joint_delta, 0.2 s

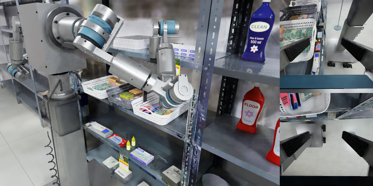R joints 140 -46 -103 -117 79 142 48, 272 -400 157, 1 1 -100, 1 -100 -1, 93. L joints 95 66 -105 -113 -80 100 76, 232 320 100, 10 -79 -60, -99 -7 -8, 93. Camera -352 -954 551, 65 67 -37, 72 -69 1

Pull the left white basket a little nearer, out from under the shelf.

L482565580513514433446500
